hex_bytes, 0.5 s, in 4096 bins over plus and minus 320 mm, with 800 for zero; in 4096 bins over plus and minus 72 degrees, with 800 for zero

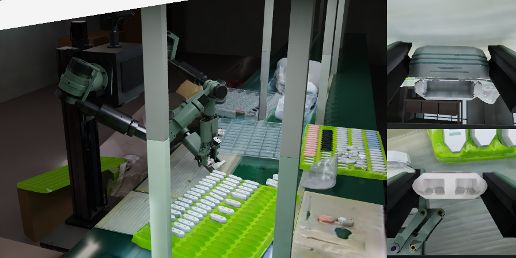R 67 769 1701, 0 100 0, -57 0 -82, 54. L 105 833 1769, 66 60 -45, 56 -1 83, 62. Camera 846, 0 34 94, 100 0 0

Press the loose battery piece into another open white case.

7EE6408507FD80180255A7F9803805800800800392
